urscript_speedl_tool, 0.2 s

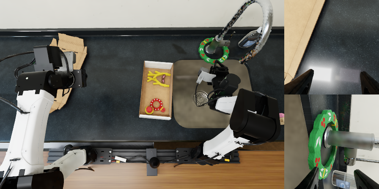R 370 724 350, 10 33 94, 2 -94 33, 43. L -272 588 236, 0 91 42, 100 0 1, 61. Camera 780, -1 96 26, 100 1 0

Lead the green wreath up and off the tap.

speedl(in_tool([-0.001, 0.006, -0.001, 0.00, -0.01, 0.01]), a=5) # right
rq_move(139) # right
speedl(in_tool([0.000, 0.000, 0.000, 0.00, 0.00, 0.00]), a=5) # left
rq_move(94) # left
